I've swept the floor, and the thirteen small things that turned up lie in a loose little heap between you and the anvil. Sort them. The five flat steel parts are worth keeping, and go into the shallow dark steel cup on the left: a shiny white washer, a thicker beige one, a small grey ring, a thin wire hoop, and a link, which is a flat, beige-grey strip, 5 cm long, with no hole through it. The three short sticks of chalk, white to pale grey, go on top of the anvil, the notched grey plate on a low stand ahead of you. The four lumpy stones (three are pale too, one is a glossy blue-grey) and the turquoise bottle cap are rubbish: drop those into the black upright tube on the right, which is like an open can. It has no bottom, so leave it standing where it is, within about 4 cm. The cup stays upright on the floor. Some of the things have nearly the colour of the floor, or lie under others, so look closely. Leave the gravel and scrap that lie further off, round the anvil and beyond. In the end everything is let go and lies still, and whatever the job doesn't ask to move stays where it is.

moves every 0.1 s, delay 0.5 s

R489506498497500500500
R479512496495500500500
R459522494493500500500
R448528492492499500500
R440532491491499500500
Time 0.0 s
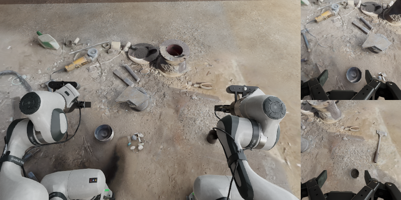C557 R581697363500588548600503494089e563648212 L402694369503586551600499496089e415648217

R440531492491500500500
R440532491490500500475
R439532491489500500475
R440531492489499500479
R439531493489499500489
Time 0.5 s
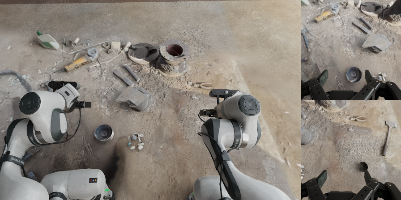C557 R563708359500593538600502495089e565646214 L402694369503586551600499496089e415648217

R439531492490500500500
R439531492491500500500
R440531492491500500500
R439532492492500500500
R439533493494500500500
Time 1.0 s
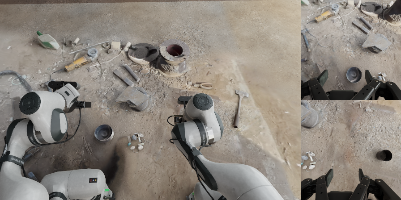C557 R531725353500598519600501496064e566634229 L402694369503586551600499496089e415648217

R440534492496500501500
R445538493
R448542495
R458540496
R466536498
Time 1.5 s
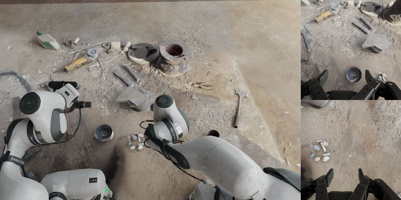C557 R503740349501600503600499497063e559623253 L402694369503586551600499496089e415648217

R479524501
R484516500
R493506501
R498501501
hold
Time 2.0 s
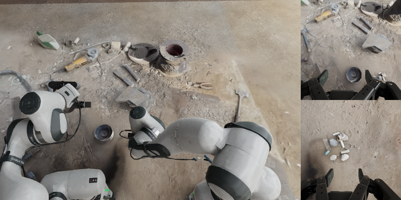C557 R475761344500600499600500497063e548623284 L402694369503586551600499496089e415648217

hold
hold
hold
R502508501
R503517502
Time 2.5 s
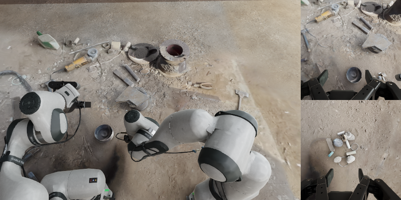C557 R468768344500600500600500497063e545626296 L402694369503586551600499496089e415648217

R504529503499501501485
R504533505498501502485
R503525504498501502489
R501515502
R500504500
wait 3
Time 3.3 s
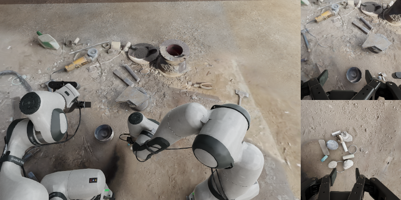C557 R471779345498600498600502496049e543629304 L402694369503586551600499496089e415648217

R499504500
R499507500
R499507500
R499506501
R499506501
R499507500
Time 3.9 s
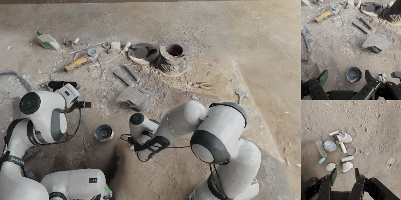C557 R471782345498600498600502495048e542631307 L402694369503586551600499496089e415648217

R499507500
R499507501
R499506501
R499506501
R500504501
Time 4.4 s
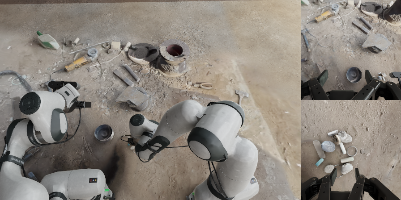C557 R471785345498600497600502495048e541632310 L402694369503586551600499496089e415648217

R499504500
R499505500
R499504500
R499504501
R500502501500501501460
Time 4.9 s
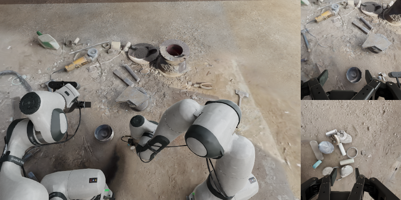C557 R471788345498600497600502495048e540634312 L402694369503586551600499496089e415648217

R500501500500501501460
R500500500500500500460
R500500500500500500465
R500500500500500500467
R500500500500500500467
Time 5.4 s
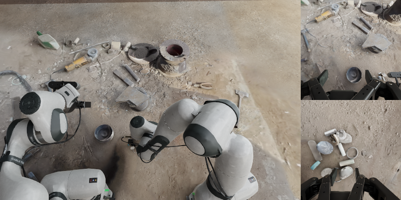C557 R471790345498600497600502495048e539635313 L402694369503586551600499496089e415648217

R500500500500500500467
R500491500
R500483500
R504466500
R507457499
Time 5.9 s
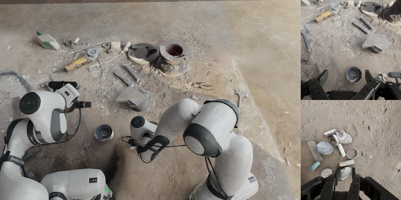C557 R471790345497600498600503495032e539635312 L402694369503586551600499496089e415648217

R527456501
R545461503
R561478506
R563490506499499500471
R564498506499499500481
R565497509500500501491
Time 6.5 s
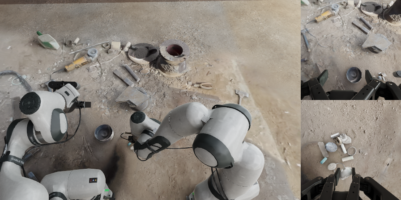C557 R473776346497600498600503494032e544628302 L402694369503586551600499496089e415648217

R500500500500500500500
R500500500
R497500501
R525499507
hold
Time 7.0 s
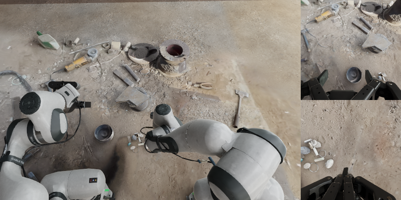C557 R504767350498600497600502495000e551622279 L402694369503586551600499496089e415648217

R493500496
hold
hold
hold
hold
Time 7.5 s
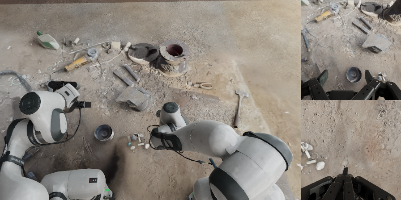C557 R509767352498600498600502495000e552621277 L402694369503586551600499496089e415648217

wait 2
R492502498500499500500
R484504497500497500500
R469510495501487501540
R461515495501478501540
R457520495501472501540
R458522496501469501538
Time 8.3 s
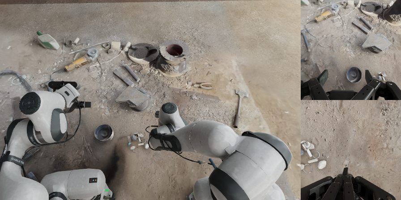C557 R507767351498600497600502495000e552621278 L402694369503586551600499496089e415648217

R468522498501469501528
R477522498500470501518
R488516501501478501508
R491512502501484501500
R496505501501491500500
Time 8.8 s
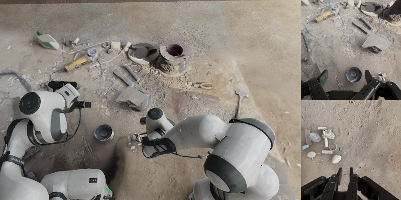C557 R490774347498600498595503531027e549623289 L402694369503586551600499496089e415648217

R498502501
hold
hold
hold
R500503502500496500500
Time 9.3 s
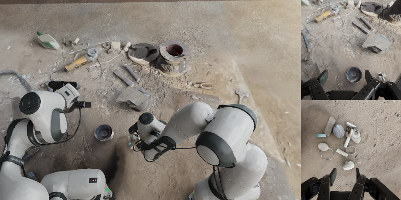C557 R481782346497600498573504568050e546628304 L402694369503586551600499496089e415648217

R500506502500491501500
R500507502500490501500
R500507502500490501500
R500507502500489500500
R499506502500491500500
R500507502500496500500
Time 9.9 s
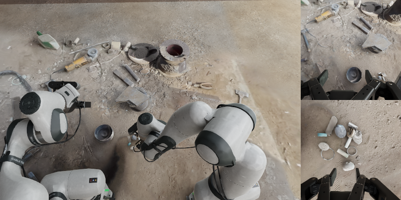C557 R481783346497600498569503572050e546629305 L402694369503586551600499496089e415648217

R499507501
R499506500
R499506501
R500507502
R499507501
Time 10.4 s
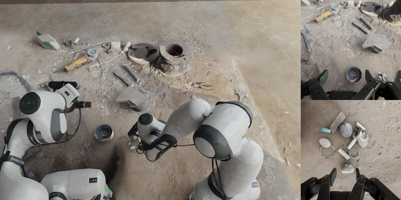C557 R481786347497600497556504583050e546631310 L402694369503586551600499496089e415648217

R498505500
R499503501
R499503501
R499503501
R499502500
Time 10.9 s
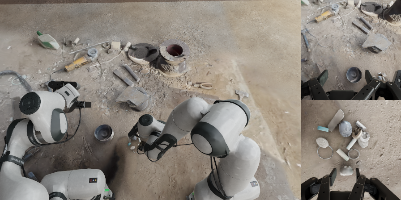C557 R481789347497600497556504583050e545633312 L402694369503586551600499496089e415648217

R499502500
R500503500
R500503501
R499503501
R499502501
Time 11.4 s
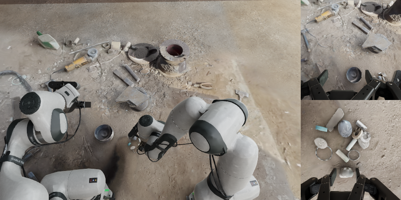C557 R481791347497600497556504583050e544634314 L402694369503586551600499496089e415648217

R499502500
R499502501
R499503500
R499503500
R499503501
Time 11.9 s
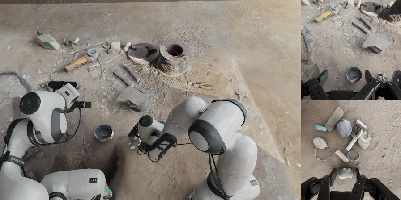C557 R481792347497600497556504583050e544634314 L402694369503586551600499496089e415648217

R500500500
hold
hold
hold
R500498500500500500460
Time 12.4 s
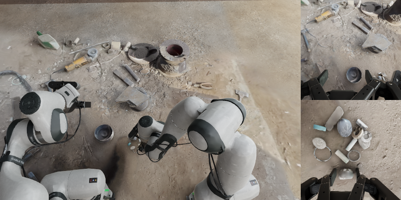C557 R481792347498600497556504583050e543635315 L402694369503586551600499496089e415648217

R500497500500500500460
R500498499500500500460
R500499499500500500464
R500500500500500500466
R500499501500500500466
R500499501500500500466
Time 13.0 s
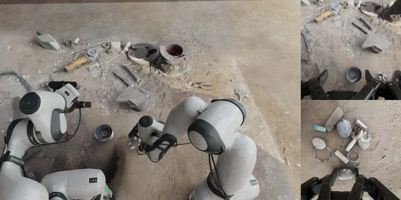C557 R481792347497600498556504583041e543635315 L402694369503586551600499496089e415648217

R500490500
R500482500
R504465500
R507455499
R527453502
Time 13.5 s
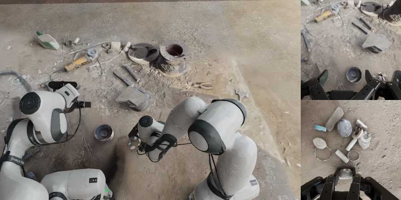C557 R481792347497600497556504583034e544634313 L402694369503586551600499496089e415648217

R544458503
R561476506
R564488506
R567497508
R567497510
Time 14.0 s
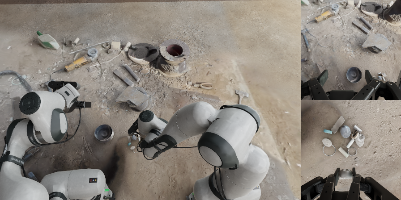C557 R483777348497600498556503583034e548627300 L402694369503586551600499496089e415648217

R566495509
R566496508
R567496508
R567496509
R567495509
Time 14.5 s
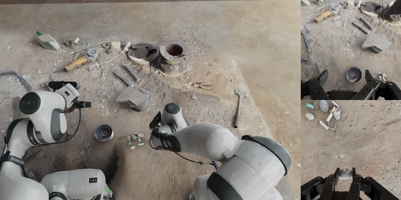C557 R515767352498600498556503583034e551621274 L402694369503586551600499496089e415648217

R566495509
R566499509
R565503509
R554513508
R544518508
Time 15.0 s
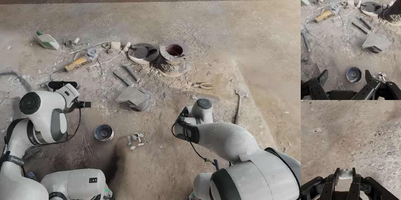C557 R550765356497600498556503583034e555621269 L402694369503586551600499496089e415648217

R525518505
R517514504
R506506502
R502501501
hold
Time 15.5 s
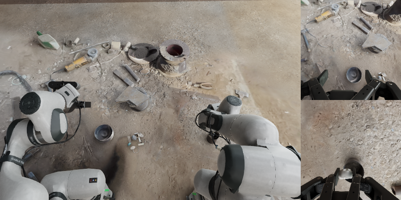C557 R582767360497600497556504583034e561621277 L402694369503586551600499496089e415648217

hold
hold
hold
R500500500500500500514
R500500500500500500513
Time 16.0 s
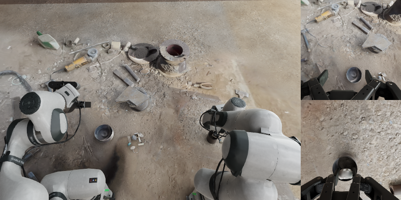C557 R588772361497600498556504583034e565621285 L402694369503586551600499496089e415648217

R500500500500500500513
R500500500500500500506
R492492500
R483484500
R459482500500502500500
R441487498500505500500
R430497499500513500500
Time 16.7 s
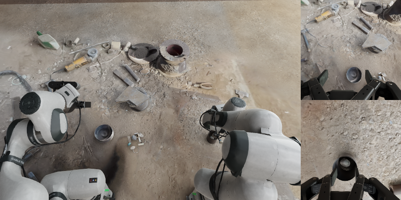C557 R588772361497600498556504583047e565621284 L402694369503586551600499496089e415648217

R432502499500520500500
R433506500499525499500
R431506501499528499500
R430506502499531499500
R432506501499533500500
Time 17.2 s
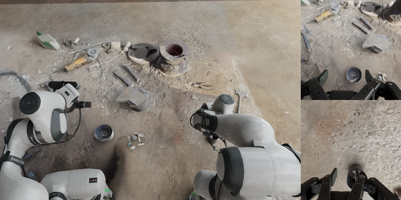C557 R569765361497600498561504579047e559621276 L402694369503586551600499496089e415648217

R431506501499535500500
R429506501499535499500
R429506502499537499500
R432506502499536499500
R448505501500527500500e500506531
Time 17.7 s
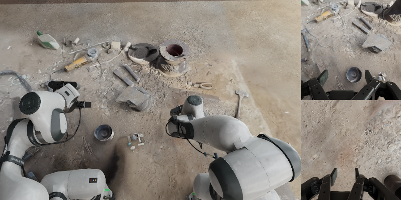C557 R534767361498600497592503539047e554621278 L402694369503586551600499496089e415648217

R448504500500526499500e499508532
R464503501500517499500
R459504501499519499500
R471503502499516500500
R454507500499518500500
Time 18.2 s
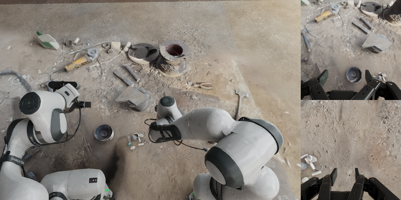C557 R503769361497600497598502483047e552623290 L402694369503586551600499496089e415648217

R444509501499527500500
R441518500499526499500
R454523501499523499500
R477520505500516499500
R484517502500509500500
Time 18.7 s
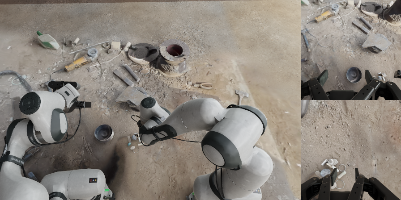C557 R482771361497600497586501449047e550628304 L402694369503586551600499496089e415648217

R493508501500505500500
R497503501e495501499
hold
R498499499
R499500499
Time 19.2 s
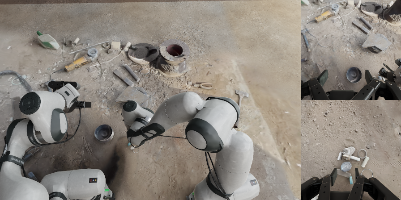C557 R461779361498600497561499421047e541637317 L402694369503586551600499496089e415648217

hold
hold
R498500499
hold
hold
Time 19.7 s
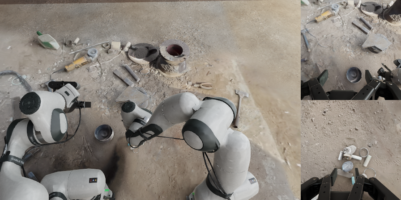C557 R460781361498600497557499418047e539638317 L402694369503586551600499496089e415648217

hold
R500503500
R500506499500501500500
R500506500
R500506500501502500500
R501506500
R501506499
R501506500500502500500
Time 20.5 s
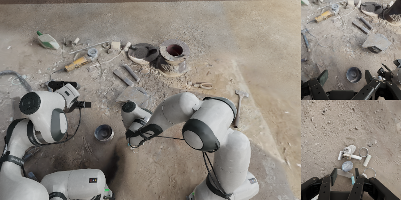C557 R460782361497600497557499418047e539638318 L402694369503586551600499496089e415648217

R501506501
R500506500500502499500
R499506500
R499506501
R501506501
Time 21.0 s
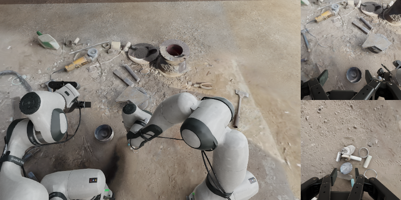C557 R460785360497600497555499417047e538639319 L402694369503586551600499496089e415648217

R501506501
R500506501
R499505501
R499504501
R500503501
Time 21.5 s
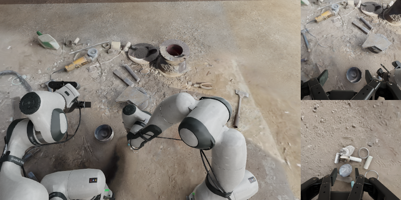C557 R460788360498600496553498415047e536641320 L402694369503586551600499496089e415648217

R500503500
R500504500
R500502501501500500460
R500501501501500500460
R500500501501500500460
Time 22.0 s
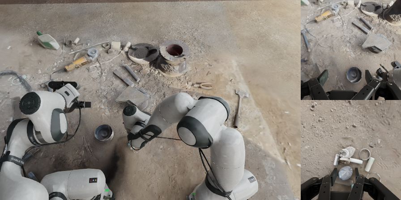C557 R460790360498600496553498415047e536642322 L402694369503586551600499496089e415648217

R501500500500500500466
R501500500500500500466
R501500500500500500467
R501491500
R501482500
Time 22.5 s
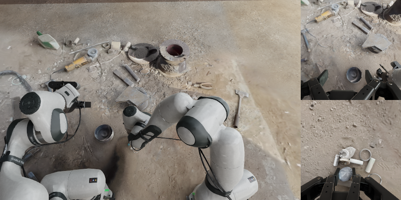C557 R460791360497600497553499415033e535643322 L402694369503586551600499496089e415648217

R504463499
R508452498
R531453498
R552461498
R568480499
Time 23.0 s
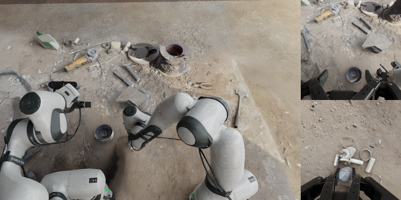C557 R460789361497600497553499415033e536641320 L402694369503586551600499496089e415648217

R568491498
R566498497
R567496499
R568494499
R568495499
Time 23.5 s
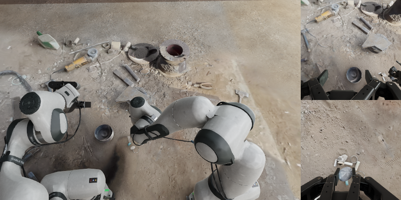C557 R475769361498600497553499415033e546629304 L402694369503586551600499496089e415648217

R568496499
R568496500
R568496499
R568496499
R568496500
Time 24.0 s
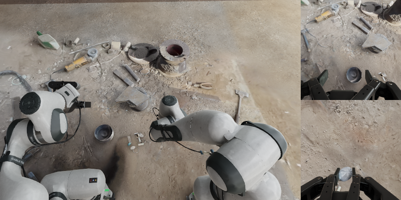C557 R511767361498600497553499415033e553622284 L402694369503586551600499496089e415648217

R569496500
R569499500
R568502500
R556511500
R545518502
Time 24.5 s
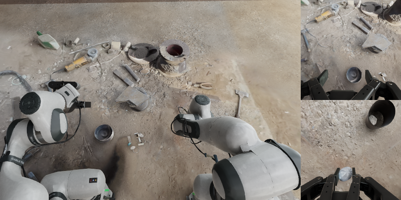C557 R548765361497600497553499415033e557621274 L402694369503586551600499496089e415648217

R527518502
R518513502
R506505502
R502501501
R500499501
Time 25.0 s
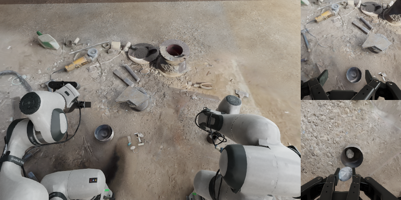C557 R581767360497600497553499415033e562621277 L402694369503586551600499496089e415648217

hold
hold
R500499500500500500514
R500499500500500500513
R500500500500500500513
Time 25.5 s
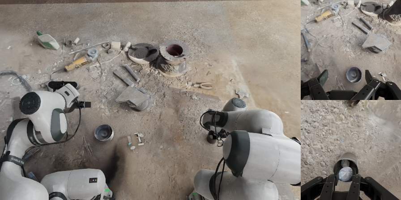C557 R588772360497600497553499415033e566621285 L402694369503586551600499496089e415648217

R500500500500500500506
R492493499
R484485499
R462482497
R446485495
R435496494
